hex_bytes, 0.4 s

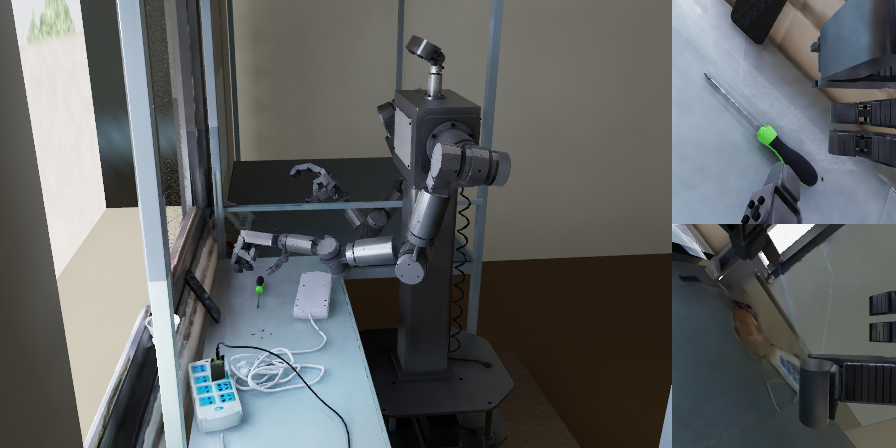R -118 703 2255, -92 36 -12, 24 30 -92, 124, tips -60 -28 152, -103 -169 146, -79 -190 142, -6 -90 64. L -239 807 1801, -8 99 -9, -98 -7 18, 46, tips -59 83 129, -64 133 124, -42 161 129, -11 105 33. Camera 865, 0 34 94, 100 0 0

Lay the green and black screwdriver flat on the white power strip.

8008008008008008000008008008008008008008008008008008008007E27FA8BD8047F17FD9E4800800800800800800800800800800800800
